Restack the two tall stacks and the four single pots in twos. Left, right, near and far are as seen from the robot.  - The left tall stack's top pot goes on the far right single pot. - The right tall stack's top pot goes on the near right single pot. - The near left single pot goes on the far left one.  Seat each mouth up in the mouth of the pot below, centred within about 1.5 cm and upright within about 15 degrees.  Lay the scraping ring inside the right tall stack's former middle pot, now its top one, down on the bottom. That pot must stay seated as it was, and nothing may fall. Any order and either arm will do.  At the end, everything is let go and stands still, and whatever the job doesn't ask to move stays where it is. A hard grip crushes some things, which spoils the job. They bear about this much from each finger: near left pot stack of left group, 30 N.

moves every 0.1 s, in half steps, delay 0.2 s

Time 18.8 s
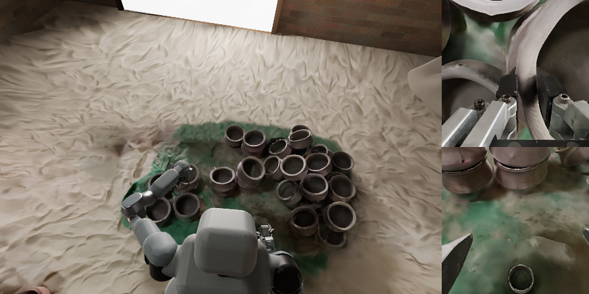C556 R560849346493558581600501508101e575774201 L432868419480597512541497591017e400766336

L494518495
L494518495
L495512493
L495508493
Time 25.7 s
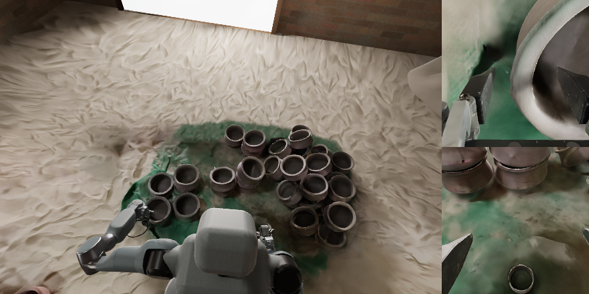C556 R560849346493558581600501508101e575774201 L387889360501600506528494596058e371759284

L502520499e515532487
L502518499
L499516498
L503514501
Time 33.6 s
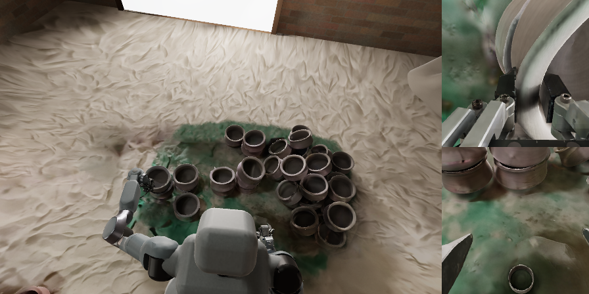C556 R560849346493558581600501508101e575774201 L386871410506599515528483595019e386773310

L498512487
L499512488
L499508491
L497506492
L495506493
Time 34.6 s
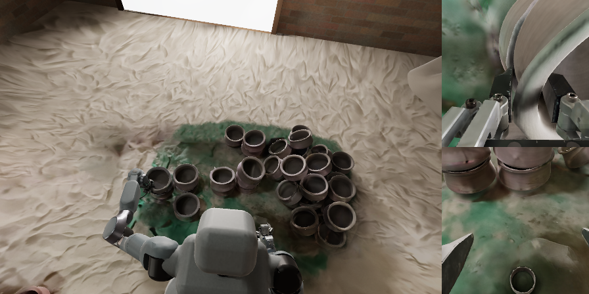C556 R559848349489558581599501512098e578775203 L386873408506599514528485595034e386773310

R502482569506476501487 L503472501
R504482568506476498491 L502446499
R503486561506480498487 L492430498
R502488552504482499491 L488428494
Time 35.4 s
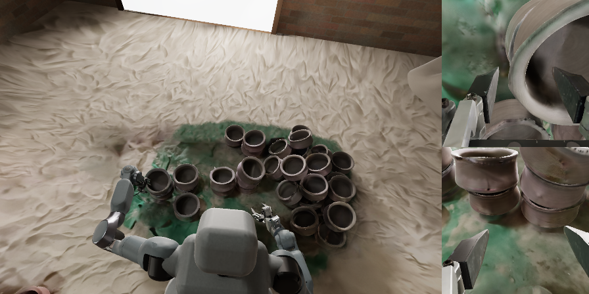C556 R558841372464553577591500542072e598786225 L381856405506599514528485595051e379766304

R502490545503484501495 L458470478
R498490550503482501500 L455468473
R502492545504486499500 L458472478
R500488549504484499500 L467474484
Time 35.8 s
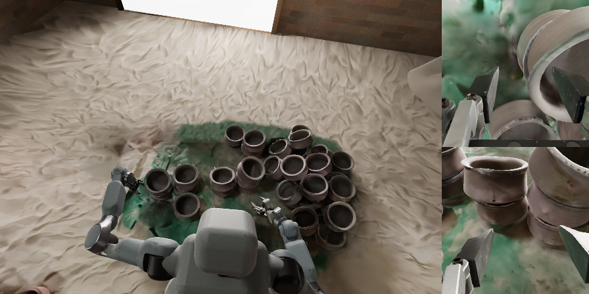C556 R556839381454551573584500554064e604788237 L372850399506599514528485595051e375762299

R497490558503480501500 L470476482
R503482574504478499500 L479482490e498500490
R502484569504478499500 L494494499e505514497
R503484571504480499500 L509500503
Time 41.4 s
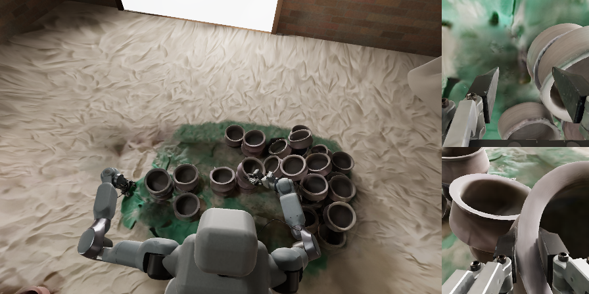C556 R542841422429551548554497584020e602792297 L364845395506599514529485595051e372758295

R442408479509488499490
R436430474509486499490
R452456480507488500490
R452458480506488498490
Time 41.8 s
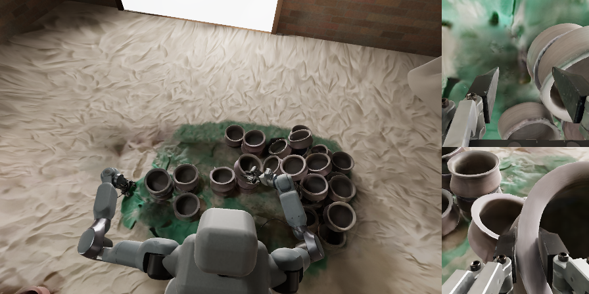C556 R534828419427552545549494587020e605790295 L364845395506599514529485595051e372758295

R447452476507488495490
R450450481509490499490
R449448482509488499490
R446452479508488497490
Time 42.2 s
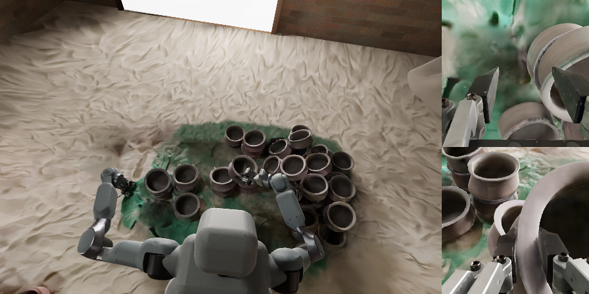C556 R525823413425554539542492590020e605790295 L364845395506599514529485595051e372758295

R451454483507490500490
R449456482507490500490
R442460477507488495490
R429464469508484497490
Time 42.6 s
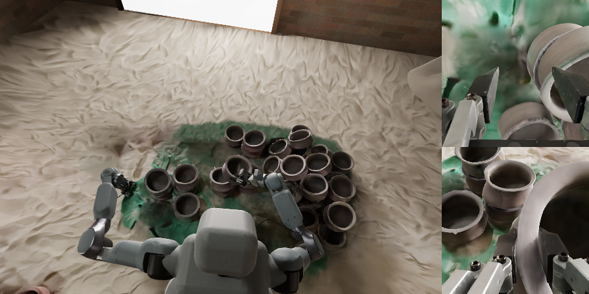C556 R516819408424555535536490593020e604790296 L364845395506599514529485595051e372758295

R427466468509484499490
R432480469508486497490
R432488469506486498490
R432496469506486498490
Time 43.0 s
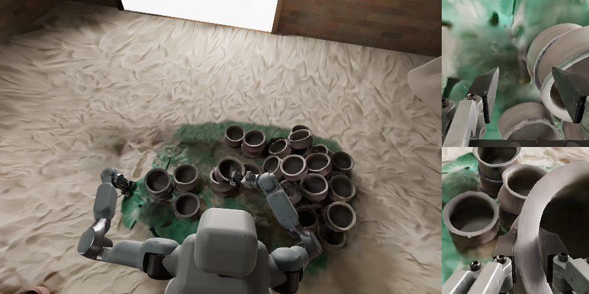C556 R504817401424557529527487595020e602790299 L364845395506599514529485595051e372758295

R433502471506488498490
R436506471506488498490
R436508471506488498490
R437512473506488498490
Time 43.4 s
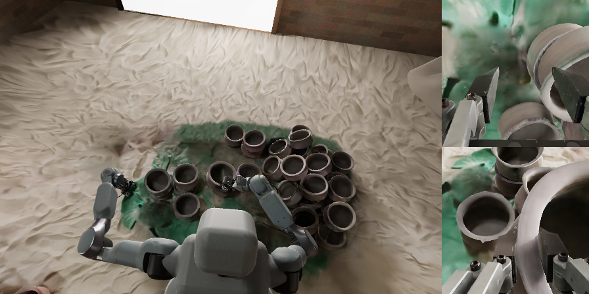C556 R492821394423560524518485597020e599792300 L364845395506599514529485595051e372758295

R436510474506488498490
R437514473506488498490
R438514475506488498490
R438514475506488498490
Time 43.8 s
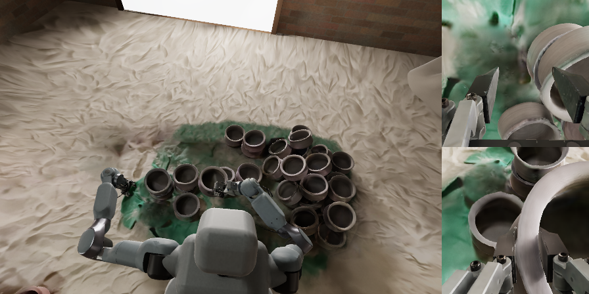C556 R480827386424562518510483598020e594794302 L364845395506599514529485595051e372758295

R437514476504488499490
R438514477504488499490
R438514477506488498490
R440514476506488498490
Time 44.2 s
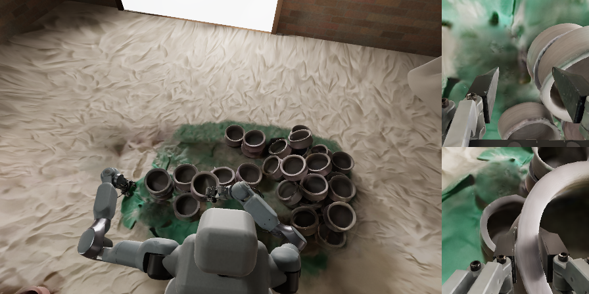C556 R469834380424564513501482598020e588796304 L364845395506599514529485595051e372758295

R437514476504488499490
R437516476504490499490
R437516476506490498490e474496525
R438516475504488499490e473492528
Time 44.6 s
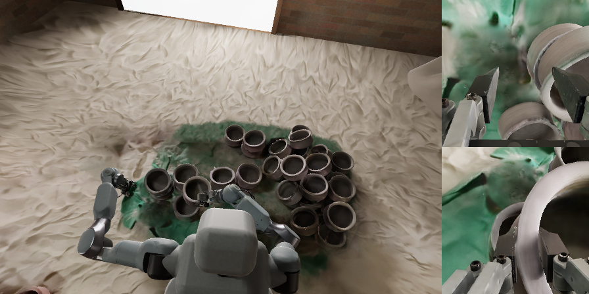C556 R458840373426567507492481598020e581797307 L364845395506599514529485595051e372758295

R440520476504488499490
R444528483504490499490
R453534484504492499490
R469518494506496501490
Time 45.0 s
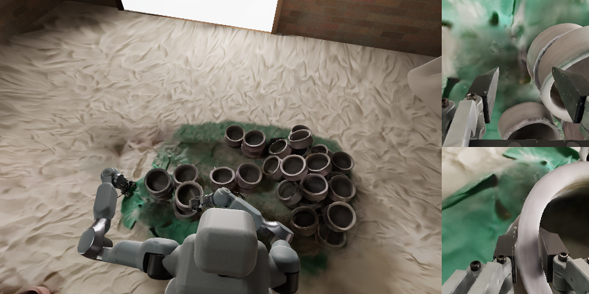C556 R447847367427568503485480597020e575797310 L364845395506599514529485595051e372758295

R478518500504498502490e493492517
R480522502e494490519
R485522503503496501490
R485514506
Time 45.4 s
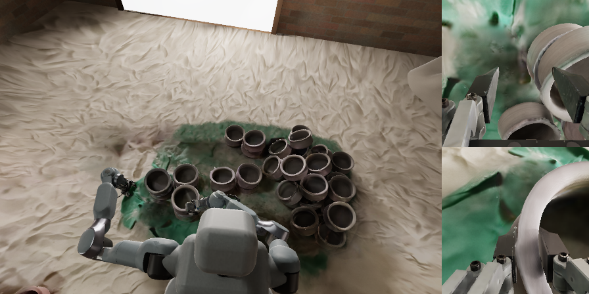C556 R442855364428569502482479596020e571797312 L364845395506599514529485595051e372758295

R484504509
R487500509
R489500508
R488500504e500490517
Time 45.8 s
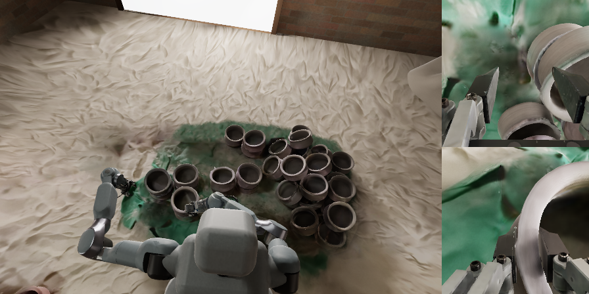C556 R441861364429570501480479596020e570797313 L364845395506599514529485595051e372758295

R488500504e501488519
R491500508
R492496513
R489488508
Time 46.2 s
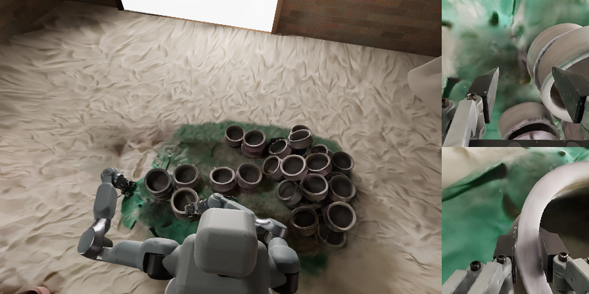C556 R441864364428570501480479596020e570796315 L364845395506599514529485595051e372758295

R486482507503498505490
R487482506
R487482506
R489484505
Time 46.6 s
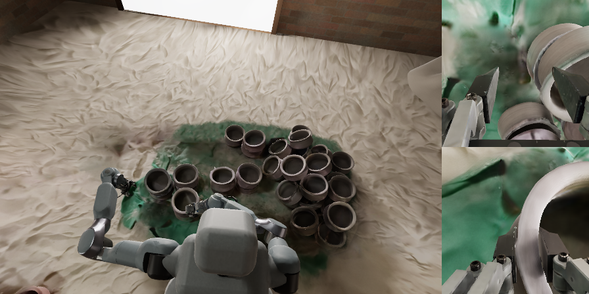C556 R441865364428570501480479596020e570796315 L364845395506599514529485595051e372758295

R492488503
R497492502
R499496503
hold
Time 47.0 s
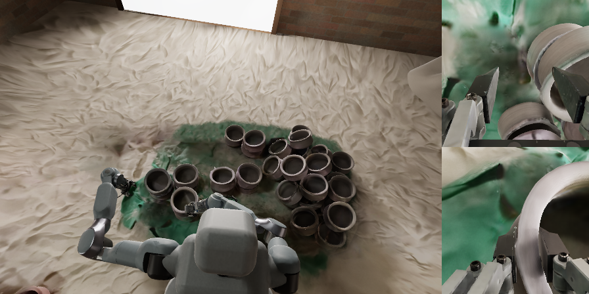C556 R440863365428569501480478595020e569796315 L364845395506599514529485595051e372758295

hold
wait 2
R499510503499502498490
R501518504
R502522506498502497490
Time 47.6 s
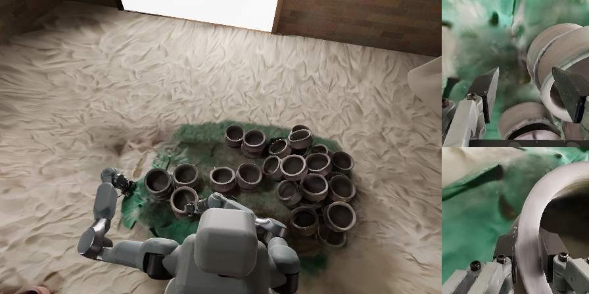C556 R439863365427569501480477595020e569796315 L364845395506599514529485595051e372758295

R504522502
R503520501501502497490
R502518499e501492512
R501520494e501492512
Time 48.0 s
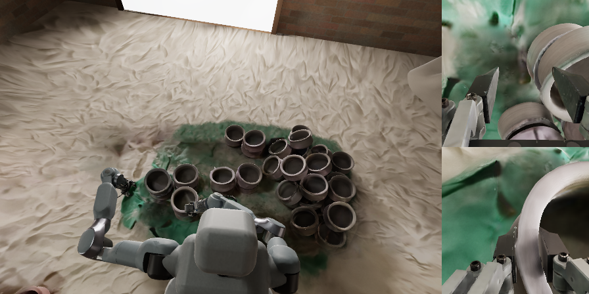C556 R439866367428569502481478596020e568796316 L364845395506599514529485595051e372758295

R505524497
R507522503
R502512499
R501506497
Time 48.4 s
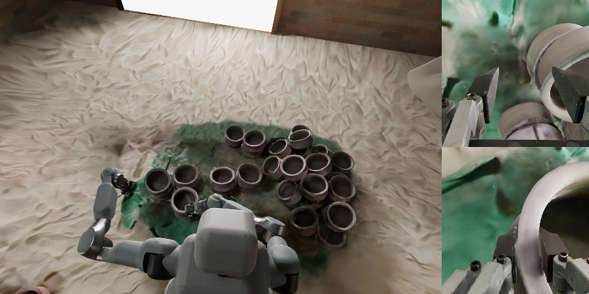C556 R439868367428570503482478596020e568795317 L364845395506599514529485595051e372758295

R501506497
R501506497
R501506497
R501504497
R502504499
R502504499
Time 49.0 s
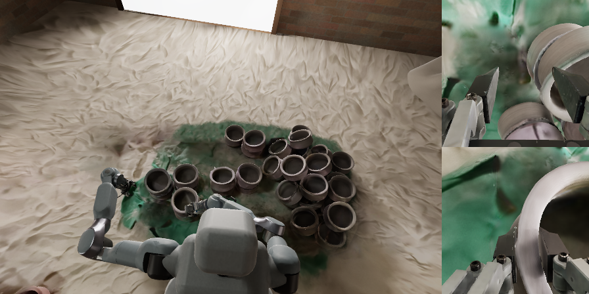C556 R439869367428570503482478596020e568795317 L364845395506599514529485595051e372758295

R502502499499500498533
R502502499499500498533
R503502498499500498527
R512510496498502497509
R522488497
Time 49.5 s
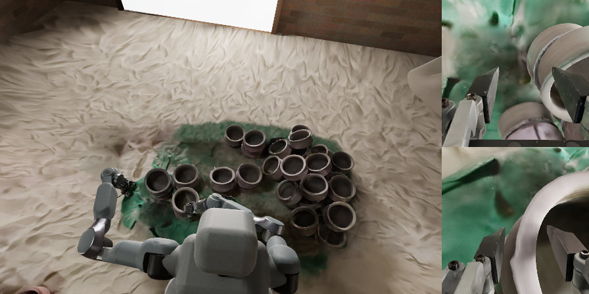C556 R438868367428569503481477595046e568795317 L364845395506599514529485595051e372758295

R528464495e541484510
R543442495498504501500e561482504
R554434494499510498500
R561458487496520498505
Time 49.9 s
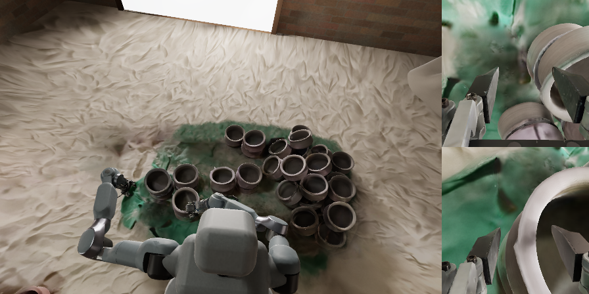C556 R443864366429570503483479596051e573794317 L364845395506599514529485595051e372758295

R558480479493526500505
R563504471489530498508
R563508475491532497505
R561508475491532497507
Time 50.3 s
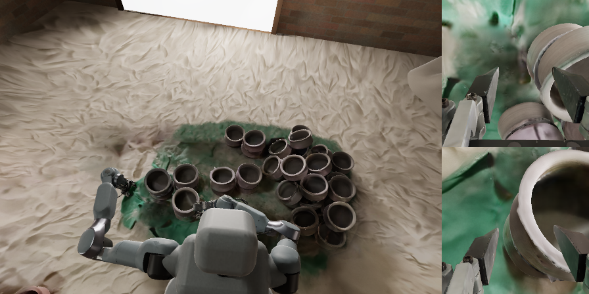C556 R456857365431572512498483598056e586794310 L364845395506599514529485595051e372758295

R562508474489534498505
R563508475491534497507
R563510475491534497505
R563508475489532498507
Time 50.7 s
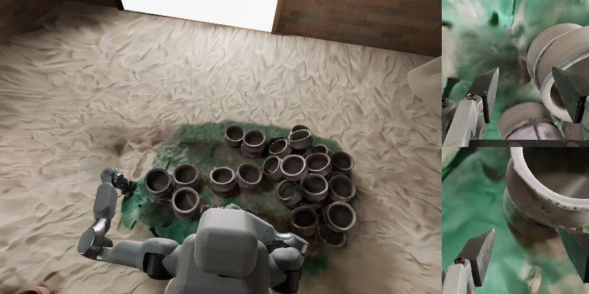C556 R470860362438575523522489597064e594796297 L364845395506599514529485595051e372758295

R570514478492528491500e570436544
R567512480494528492506
R562514474492528496500
R564516473491528497506
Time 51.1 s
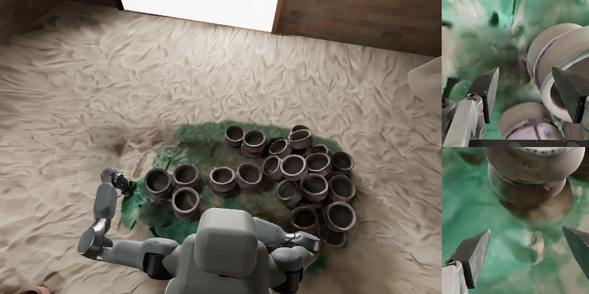C556 R484862359446578533546495588072e606788297 L364845395506599514529485595051e372758295

R564518477491530497505e527490465
R564518477491530497500e526488470
R563518475492528496500
R562520474492528496500
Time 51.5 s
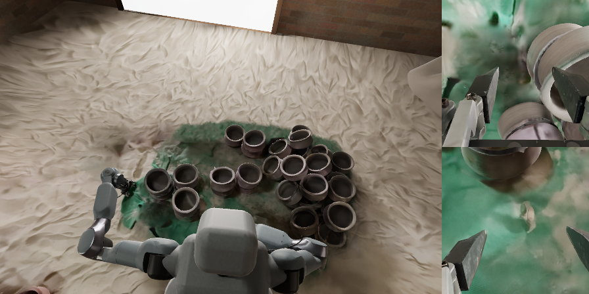C556 R497865355456581539565499576078e612786289 L364845395506599514529485595051e372758295

R562518477491528497500e522486475
R563520478491528497500e522480487
R565520482492526496500
R562522477492524496500
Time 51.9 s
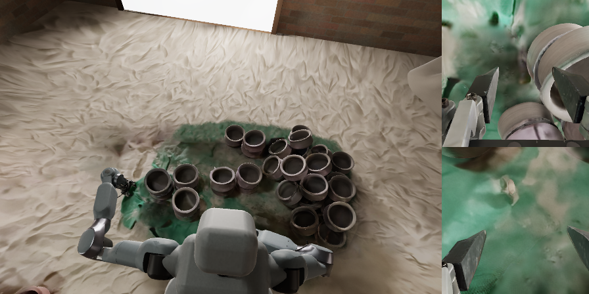C556 R511869351467585542580501560079e616785282 L364845395506599514529485595051e372758295

R562524477492526496500
R563524478492526498500e518482487
R563524478492526498500e521478492
R568522482494524495500
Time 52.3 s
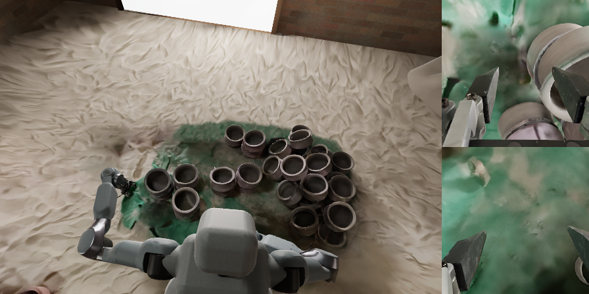C556 R524874347477588542590503543079e619782277 L364845395506599514529485595051e372758295

R563524478492524496500
R566528479492524496500
R566530483492524496500
R564536487492522496500
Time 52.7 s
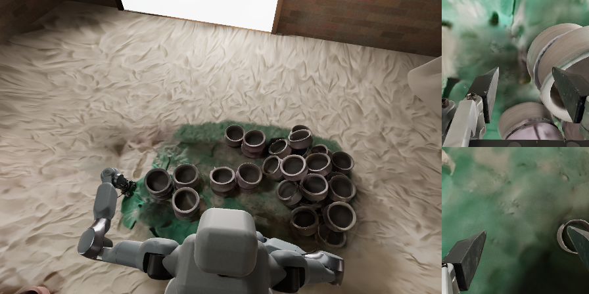C556 R537878343487590541597503526079e622779274 L364845395506599514529485595051e372758295

R560538492495516496500
R540528494498510497500
R532526497496506498500
R527528501
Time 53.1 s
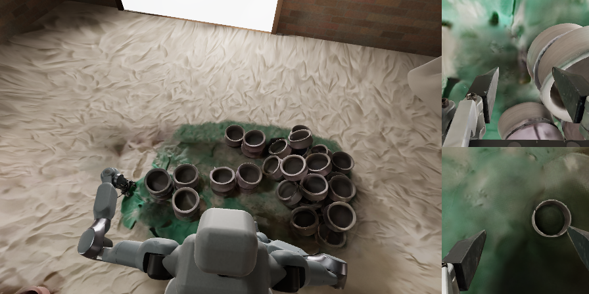C556 R548884342494592539599501512079e624777271 L364845395506599514529485595051e372758295

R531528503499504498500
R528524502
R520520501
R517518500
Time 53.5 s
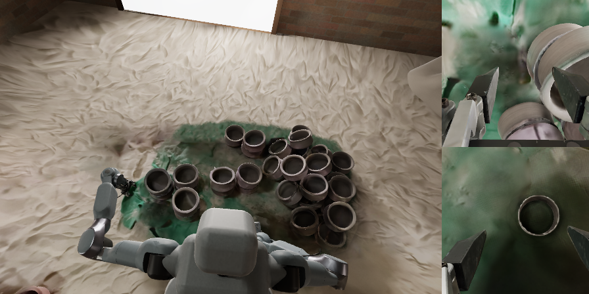C556 R553889342495592538600501509079e624777271 L364845395506599514529485595051e372758295

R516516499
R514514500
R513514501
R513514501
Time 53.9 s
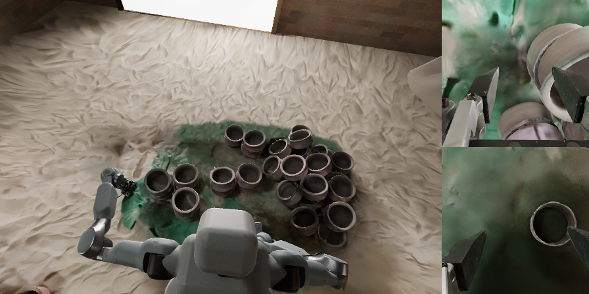C556 R556892343495592538600501509079e624777271 L364845395506599514529485595051e372758295

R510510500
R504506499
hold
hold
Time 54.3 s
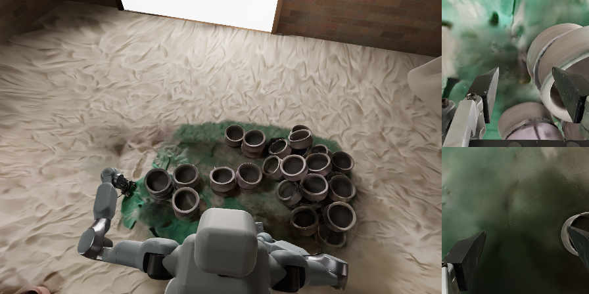C556 R557894343496592538600501509079e624777271 L364845395506599514529485595051e372758295

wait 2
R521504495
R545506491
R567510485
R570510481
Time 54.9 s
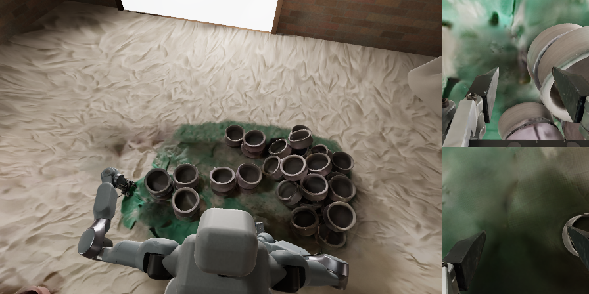C556 R559894343495592538600502509079e625775270 L364845395506599514529485595051e372758295

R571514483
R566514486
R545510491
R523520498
